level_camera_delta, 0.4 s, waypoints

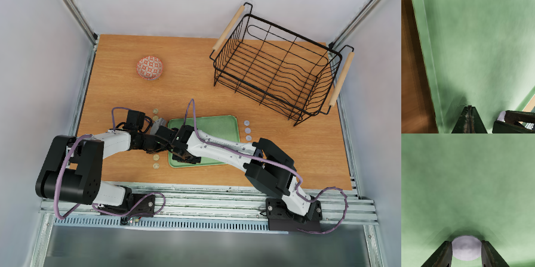R -36 807 163, 0 100 0, 99 0 -12, 24. L -101 809 211, 74 68 5, 67 -74 3, 0. Camera 823, 1 95 31, 100 -1 0

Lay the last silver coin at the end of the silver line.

R509459498498500498491 L494509496497500505500
